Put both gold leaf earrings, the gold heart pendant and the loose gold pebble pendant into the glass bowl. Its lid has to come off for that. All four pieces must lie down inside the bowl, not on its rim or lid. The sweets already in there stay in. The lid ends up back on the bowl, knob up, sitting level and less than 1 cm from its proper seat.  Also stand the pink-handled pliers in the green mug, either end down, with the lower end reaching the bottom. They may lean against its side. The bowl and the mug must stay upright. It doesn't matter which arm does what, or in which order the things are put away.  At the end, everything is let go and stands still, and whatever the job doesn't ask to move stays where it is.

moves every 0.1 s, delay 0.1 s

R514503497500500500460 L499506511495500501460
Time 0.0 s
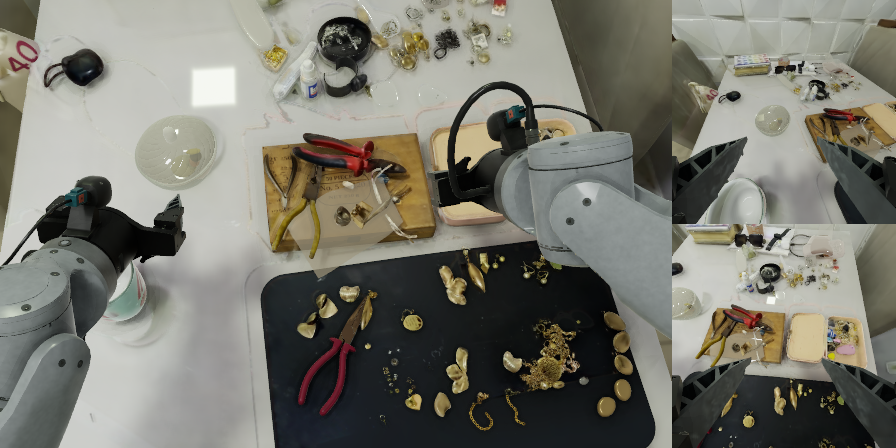C564 R540668352487582555598501520082e608621263 L445666344509559580599499490082e411649226

R527506494500500500460 L499512523491500501460
R538508492500501499460 L499510531490500501471e492491549
R539508491500501499479 L499511532490500502490e480478552
R540508490499501498492 L494510533490500504500
R540509490 L496511531490500503500
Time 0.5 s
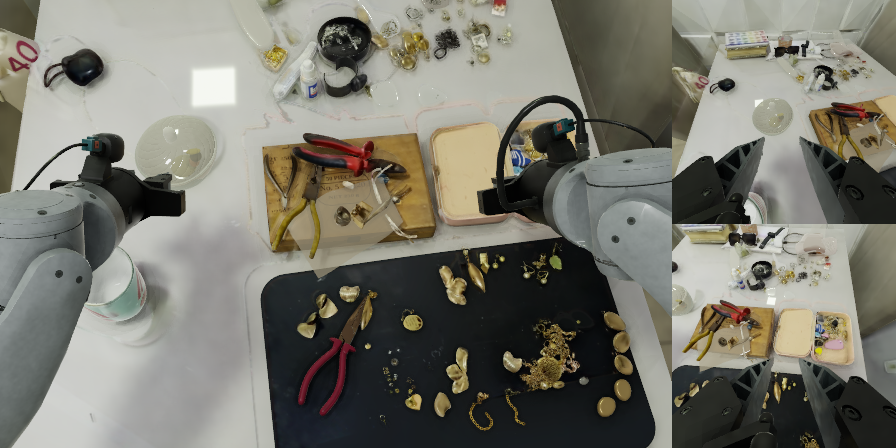C564 R554671350486582555598503521028e615611255 L444673356508574567599498490041e408643244

R541509491 L496511532490500503500
R541509491 L495512531489500503500e495467548
R541508491 L494511532489500504500e499464547
R541509490 L493510533490500504500
R538509490 L496509530491500503500
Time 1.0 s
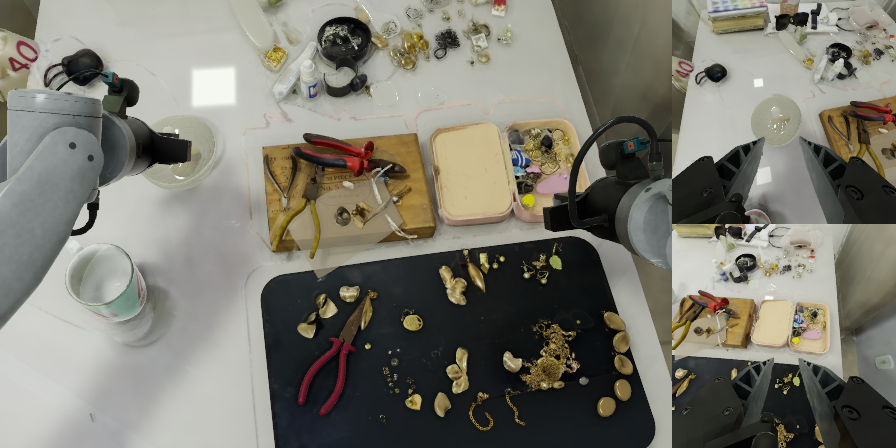C564 R572674347486582556598503521028e619597248 L442681371506586550599499490041e407630267

R532507491 L498508524492500502500
R526506493 L498506520494500502500
R516504496 L498502512497500502500
R513503496 L500500504e500485508
R511503497 Le496486505
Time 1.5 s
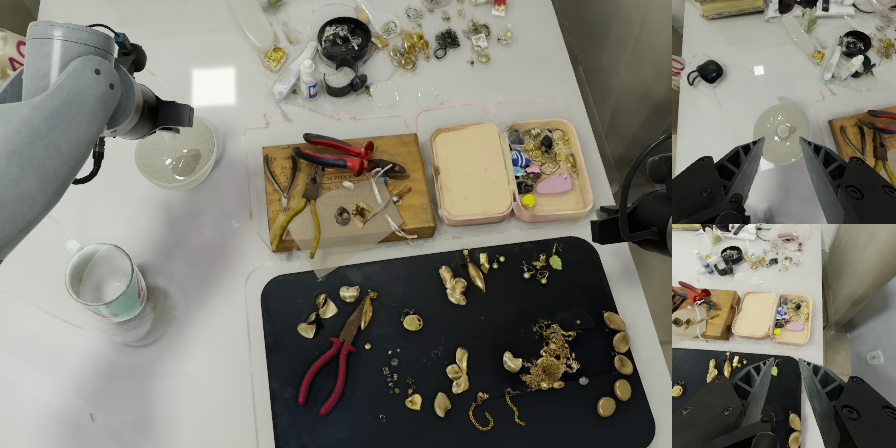C564 R582676345487582555598502521028e620589245 L442684379505590542599499490041e411620279

R513504497 L496500501
R511503497 L497499501
R509502497
R508502497 Le496486504
R507502498 Le495482504
